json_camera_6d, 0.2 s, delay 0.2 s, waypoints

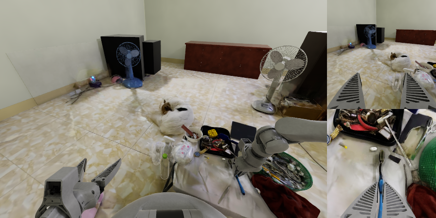R 393 350 709, 1 73 69, 100 3 -4, 14. L -226 195 487, 2 -23 97, 100 0 -2, 119. Base. Camera 711, 0 -84 -55
{"right": {"position": [0.393, 0.350, 0.709], "rotation": [0.052, -0.687, 0.724, 0.999, 0.029, -0.044], "gripper": 0.014}, "left": {"position": [-0.226, 0.195, 0.487], "rotation": [-0.006, -0.973, -0.231, 1.000, -0.001, -0.019], "gripper": 0.119}, "base": [0.000, 0.000, 0.000]}

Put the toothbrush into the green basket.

{"right": {"position": [0.393, 0.336, 0.694], "rotation": [0.049, -0.683, 0.729, 0.999, 0.026, -0.043], "gripper": 0.010}, "left": {"position": [-0.226, 0.195, 0.487], "rotation": [-0.006, -0.973, -0.230, 1.000, -0.001, -0.019], "gripper": 0.119}, "base": [0.000, 0.000, -0.001]}
